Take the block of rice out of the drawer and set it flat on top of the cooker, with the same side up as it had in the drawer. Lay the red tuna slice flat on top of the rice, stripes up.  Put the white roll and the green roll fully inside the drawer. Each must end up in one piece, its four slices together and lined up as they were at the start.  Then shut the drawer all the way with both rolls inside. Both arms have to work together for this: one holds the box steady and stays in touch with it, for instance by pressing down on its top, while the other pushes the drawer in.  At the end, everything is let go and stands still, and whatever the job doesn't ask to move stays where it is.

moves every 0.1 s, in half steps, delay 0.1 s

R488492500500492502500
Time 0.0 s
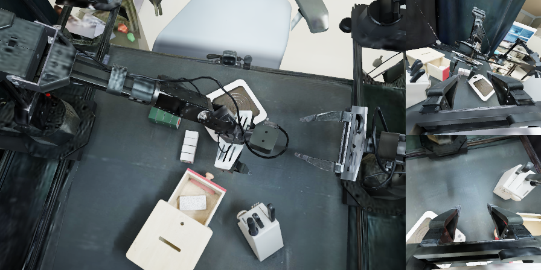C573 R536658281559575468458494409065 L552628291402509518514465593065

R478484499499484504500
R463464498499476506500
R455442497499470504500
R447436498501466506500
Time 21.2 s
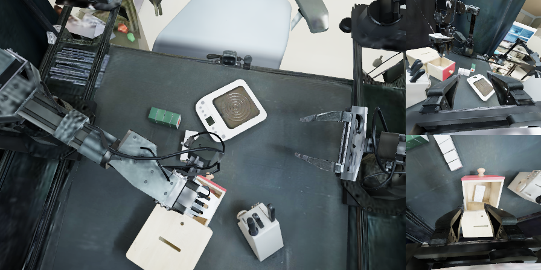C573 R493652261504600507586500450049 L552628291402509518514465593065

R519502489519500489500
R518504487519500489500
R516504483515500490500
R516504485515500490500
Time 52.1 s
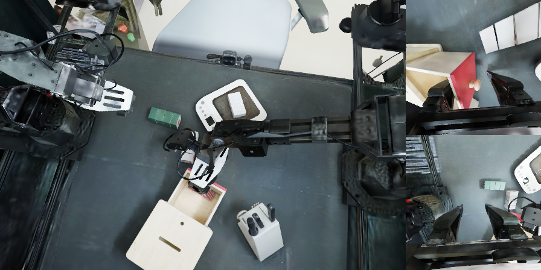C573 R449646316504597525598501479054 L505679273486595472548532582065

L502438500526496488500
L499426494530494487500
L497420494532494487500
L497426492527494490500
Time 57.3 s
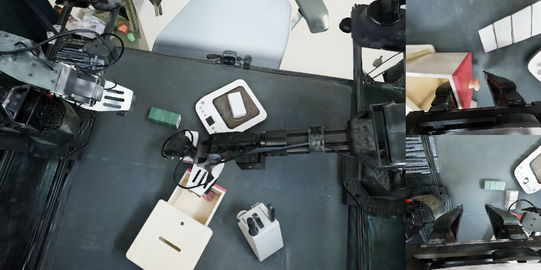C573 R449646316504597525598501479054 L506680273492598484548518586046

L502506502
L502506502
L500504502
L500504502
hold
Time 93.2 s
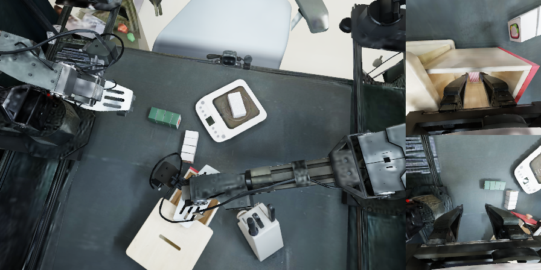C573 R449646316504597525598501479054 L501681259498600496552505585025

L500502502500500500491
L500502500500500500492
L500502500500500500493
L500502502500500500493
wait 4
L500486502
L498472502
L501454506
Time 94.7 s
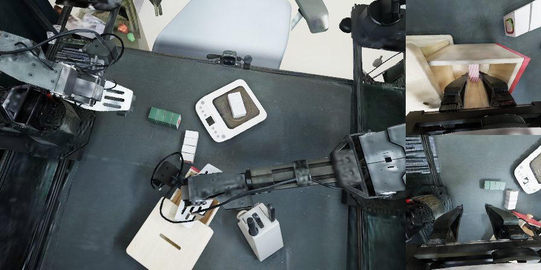C573 R449646316504597525598501479054 L503676259504600496551501586024

L487334508498502512490
L494344527500508512490
L503356546500516510490
L511404569502526510490
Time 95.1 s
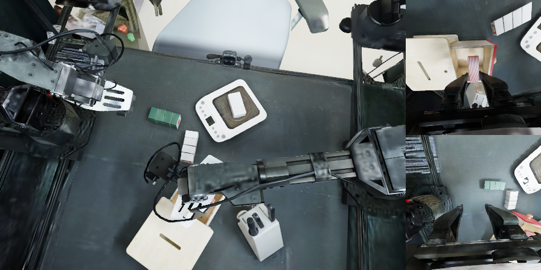C573 R449646316504597525598501479054 L503656261503600496553501585024

L515442583502530510490
L519470582501530508490
L522484580501532506490
L524486579501532506490
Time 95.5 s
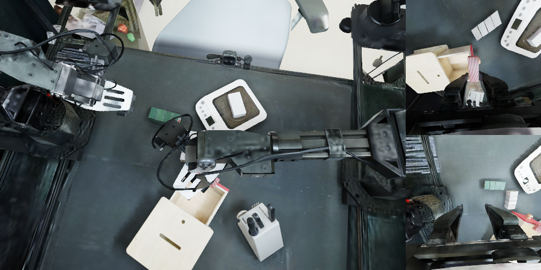C573 R449646316504597525598501479054 L506652273502600497566501576024

L522484578501530506490
L522484580503530506490
L523488582503532506490
L524488579503530506490
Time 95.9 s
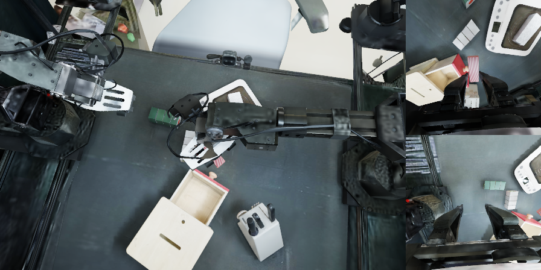C573 R449646316504597525598501479054 L511655287503600497578500563024

L522488580503530508490
L524488581503532506490
L522488580503530506490
L522488576503530506490
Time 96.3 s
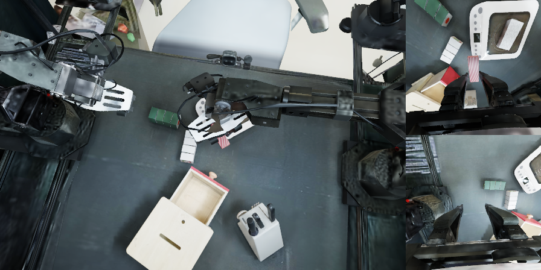C573 R449646316504597525598501479054 L515658300503600498588499548024

L518486566503526506490
L515484556503522506490
L511480547503518506490
L507480535503514506490
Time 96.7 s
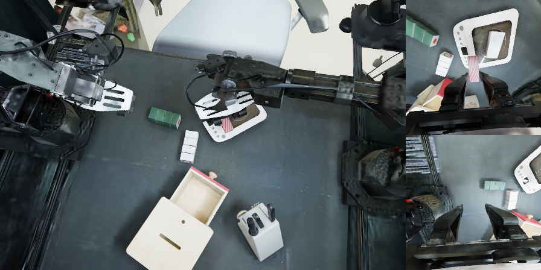C573 R449646316504597525598501479054 L519660310503600498593498536024

L505480530503512506490
L504482526503510506490
L506482523503510504490
L505484521503510504490
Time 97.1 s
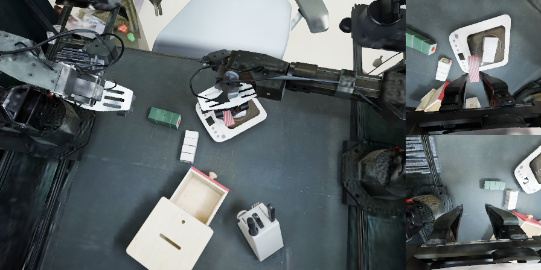C573 R449646316504597525598501479054 L520661315502600498595498531024

L505484521503510504490
L505484521503508504490
L503486522503508504490
L500484516503506504490
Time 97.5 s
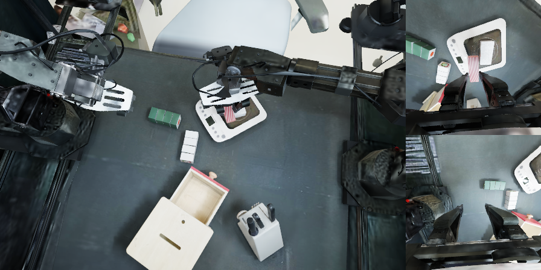C573 R449646316504597525598501479054 L521661317502600499596498527024

L500484510503506504490
L499484506
L499484504
L498484502
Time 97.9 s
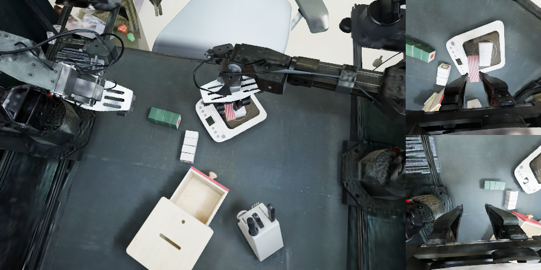C573 R449646316504597525598501479054 L521661319502600499597498525024

L499484504
L499484504
L499484504
L499486504
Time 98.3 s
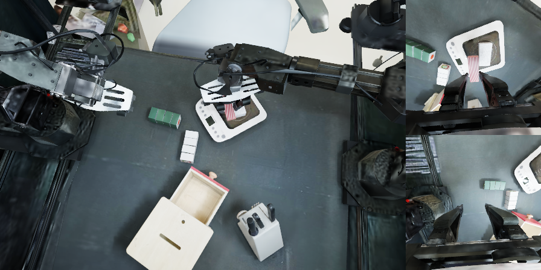C573 R449646316504597525598501479054 L521660319502600499597498525024

L498490502
L498494500
L498496500
hold
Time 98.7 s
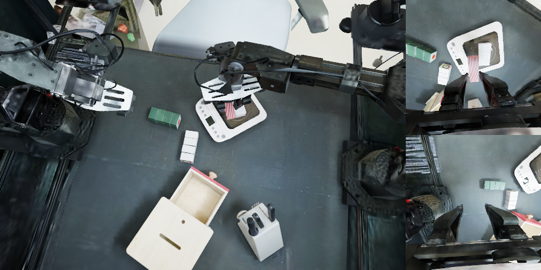C573 R449646316504597525598501479054 L521659319501600500597499524024

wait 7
L516510512
L528518524500498500490
L539528530
L541534530
L536532523
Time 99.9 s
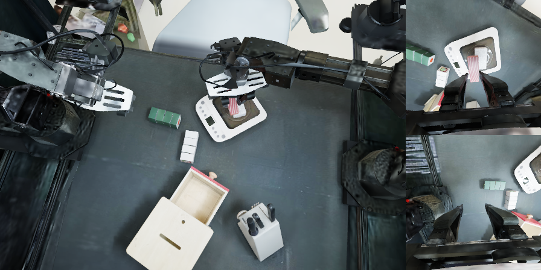C573 R449646316504597525598501479054 L524661323500600500597500524024

L526526510
L517526504
L512528498
L512530498
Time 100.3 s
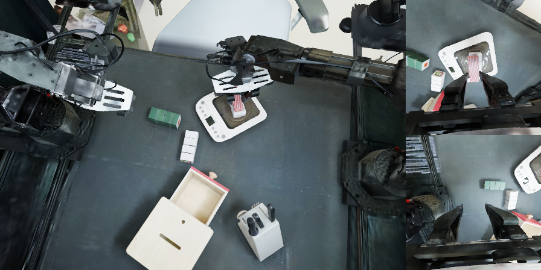C573 R449646316504597525598501479054 L527664326499600501597501524024

L512532498
L512528498
L512530496497496494490
L509534495497496494490
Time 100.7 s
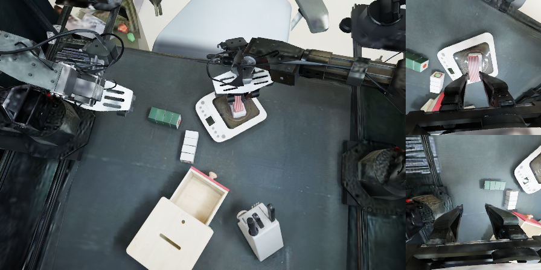C573 R449646316504597525598501479054 L527665327498600501597501524024

L509536495497498494490
L511536494497498494490
L513534494495498493490
L511530494495498493490
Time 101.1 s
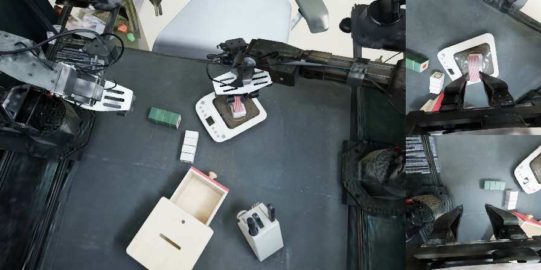C573 R449646316504597525598501479054 L527666327498600501597502525024

L513530494495498493490
L511528494497498492490
L509526495497498494490
L509522495
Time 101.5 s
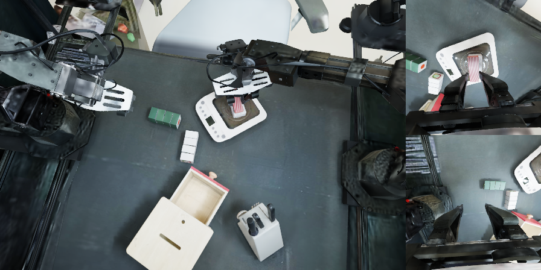C573 R449646316504597525598501479054 L528668327499600501597501525024

L506514497
L504508497
L502504498
hold
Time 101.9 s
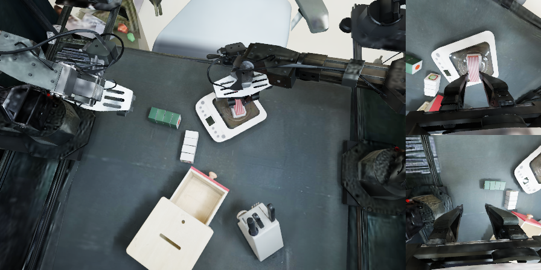C573 R449646316504597525598501479054 L529670326500600500597500526024

hold
L500500500500500500508
hold
hold
hold
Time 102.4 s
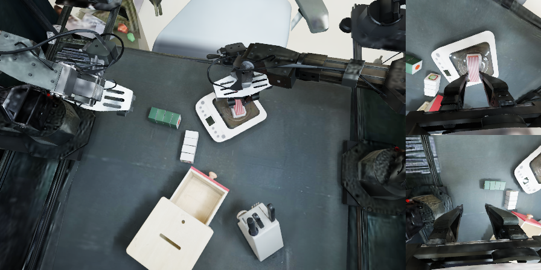C573 R449646316504597525598501479054 L529670326500600500597500526024

hold
L502500498500500500514
L502500500500500500506
L498498502
L496496501
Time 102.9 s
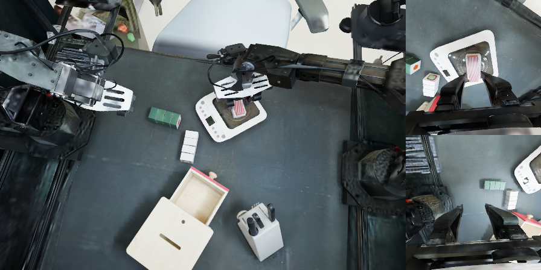C573 R449646316504597525598501479054 L529670326501600500597499526032

L498496502
L498496502
hold
L498498502500500500505
L498498502500500500505
hold
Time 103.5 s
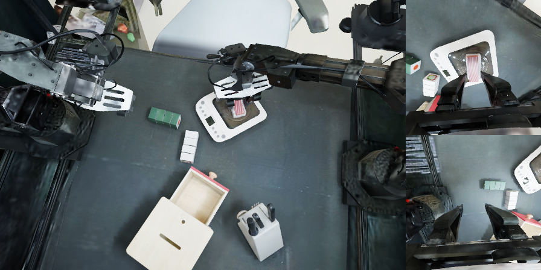C573 R449646316504597525598501479054 L529670326501600500597499526033

L496498501
L496498501
L496498501
R519508491 L498474500
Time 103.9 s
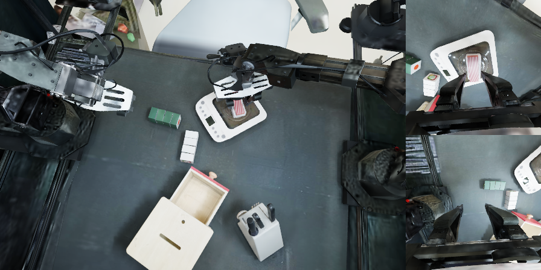C573 R449646316504597525598501479054 L529670326501600500597499526035

R538514482 L500450500
R559520473 L507436491499494504500
R570522467502500498500 L516428483497486509500
R566520468 L515436479496484511500
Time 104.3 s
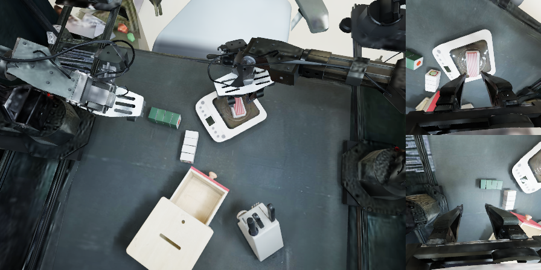C573 R455649313503597525598502479054 L530664325501600498596499529035

R568520467 L528462473494482511490
R572520467 L538482468492480511490
R572520467502498498500 L538490468492478511494
R574520465502498498505 L537494464490478512493
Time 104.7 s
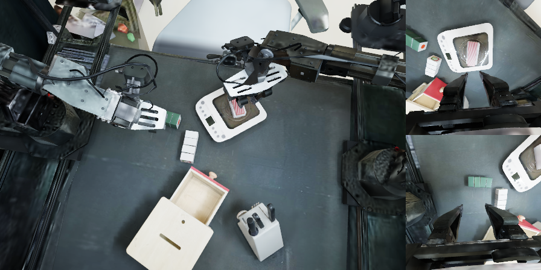C573 R467653308503597526598502480054 L533657321495600494591507541026

R575520462502500498505 L539496462490476512494
R574520465 L537496464490478514500
R574520465501500496500 L539496464490476514493
R573520463 L539496462490476514494
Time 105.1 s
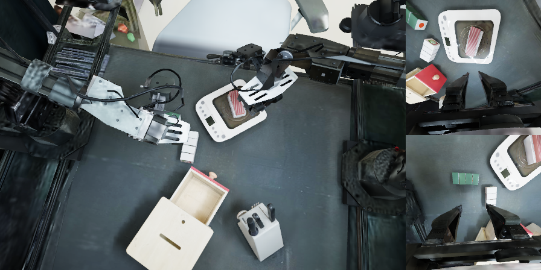C573 R479658302502596527598503480059 L539656315489599487582516555019

R568516465 L537498464492478511500
R560512471 L540498459490476512494
R555508473501498496500 L544500457488472512494
R537502480 L533502467489480510500
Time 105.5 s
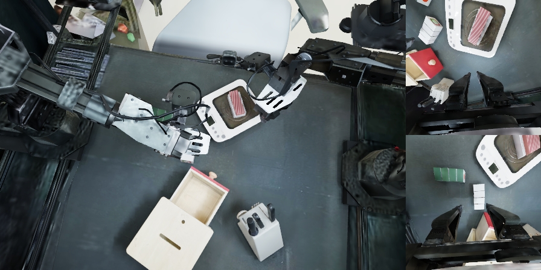C573 R490663297503596528598503480059 L545655309484597480569525568011

R521494489 L530502469489484510500
R509490495 L530502469491484507500
R506488497 L528500471491484507500
R506488497 L524502474493488505500
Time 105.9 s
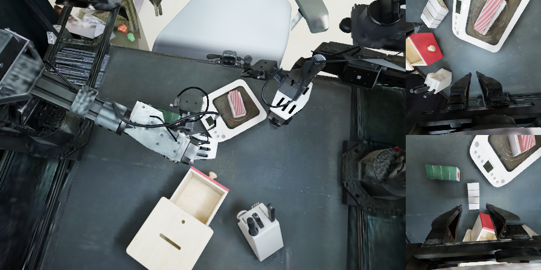C573 R493664295503596528598503481059 L550655304482595473558532575009

R504488497 L521504479492492503500
R504488497 L519506481494492503491
R504490497 L517504481494492503491
R504490497 L519506481492492501500
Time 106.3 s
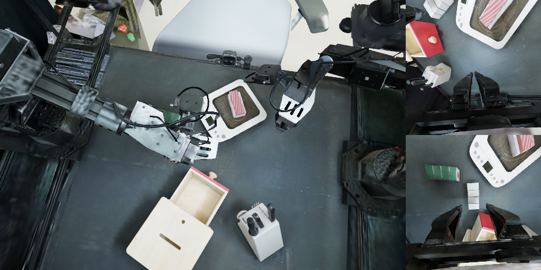C573 R493664295503596528598502481059 L552655301481593470552536578001

R502490498 L518504483492494503500
R500492498 L514504486494496503500
R502494500 L510504488
L509506491
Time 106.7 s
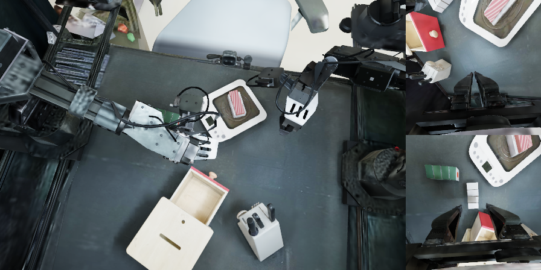C573 R493663295504596528598502481059 L554654300480592468547538579000

L507506493
L505508493
L505508493
L504506497
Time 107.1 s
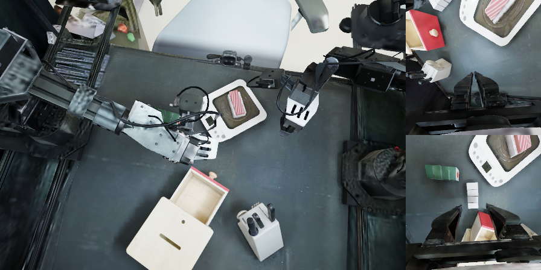C573 R494663295504596528598501481059 L554655299480592467547539579000

L504502499
hold
hold
hold
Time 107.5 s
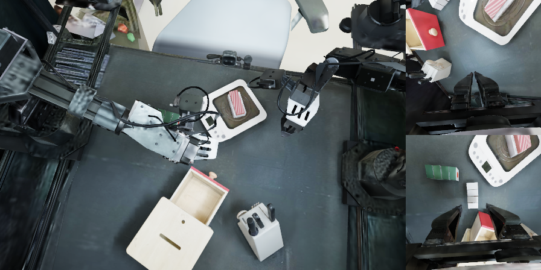C573 R494663295504596528598501481059 L555655299480592466548539579000

hold
R499522504
R497544507
R495542507
R492550511
R490552516503498506500
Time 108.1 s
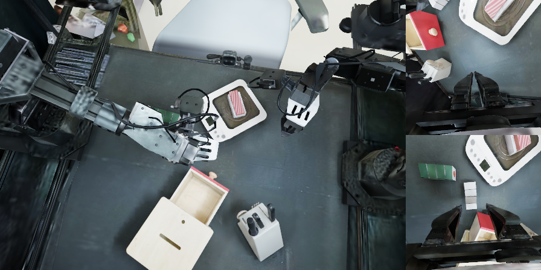C573 R495665294507596527598498480059 L555655299480592466548539579000

R488554516501498506500
R488548516501498506500
R488544516503498506500
R488540516503498506500
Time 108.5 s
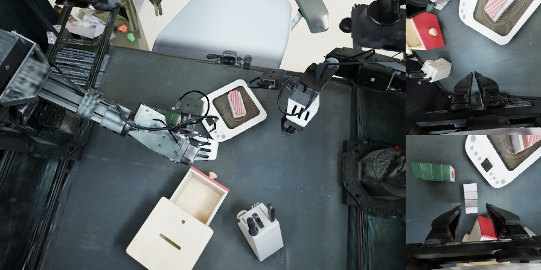C573 R495671296507596527598498480059 L555655299480592466548539579000

R488536512503498508500
R490534512501498508500
R490534514501498506500
R488536514501498506500
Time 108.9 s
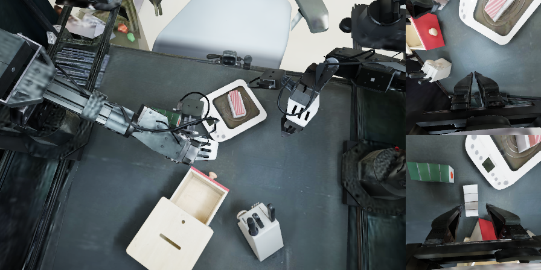C573 R495673297507596527598499480059 L555655299480592466548539579000

R488532512501498506500
R485526510503498506500
R485522510503498506500
R487522508503500508500
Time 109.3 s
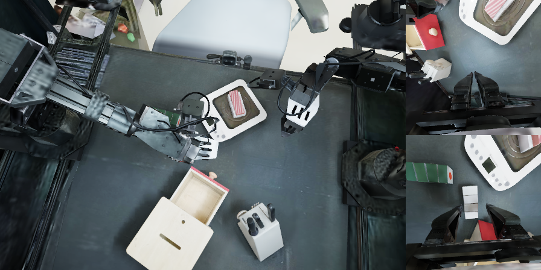C573 R495675297507596527598498481059 L555655299480592466548539579000

R487520508501500508500
R487520506501500506500
R489514506
R492510503
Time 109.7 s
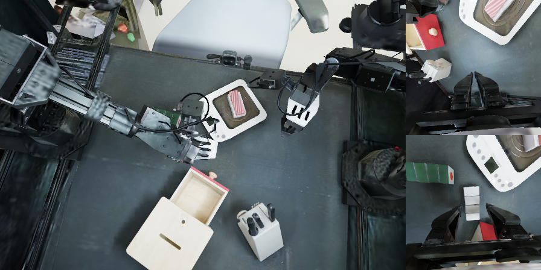C573 R494677298506596528598500481059 L555655299480592466548539579000

R496506503
hold
hold
hold
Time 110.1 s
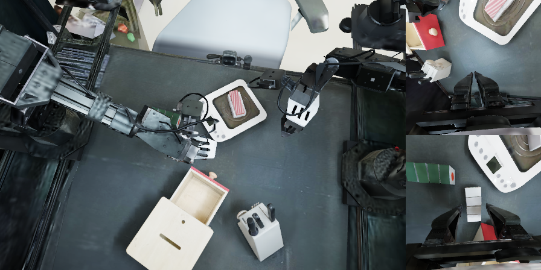C573 R494678298505596528598501481059 L555655299480592466548539579000

hold
R500500500500500500469
R500500500500500500469
R500500500500500500482
R500500500500500500493
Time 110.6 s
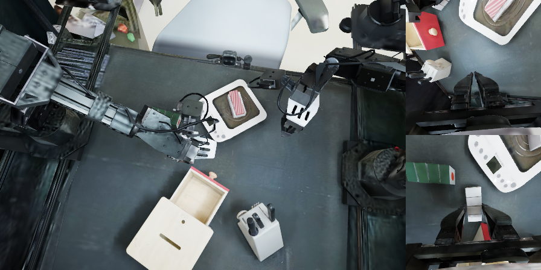C573 R494678298505596528598501481036 L555655299480592466548539579000

R500500500500500500493
R500500500500500500493
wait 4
R500476500
R500454502
R504416501500512498490
R512384498497524494490
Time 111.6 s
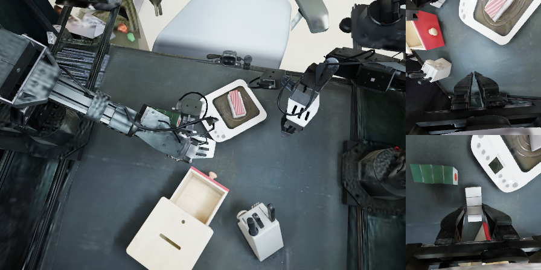C573 R492675299502596528598504479036 L555655299480592466548539579000

R515392492495534493490
R514412488493538491490
R514434484493540491490
R515446481493540491490
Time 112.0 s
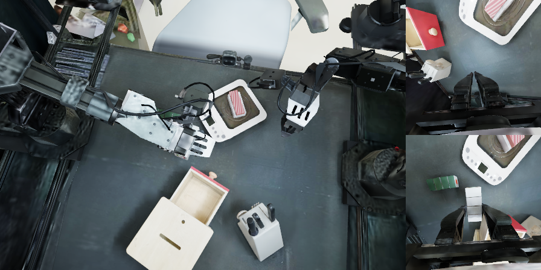C573 R493661298508597525591503458036 L555655299480592466548539579000

R513456482495542493490
R513460480495542493490
R511464478495542493490
R511468478493542493490
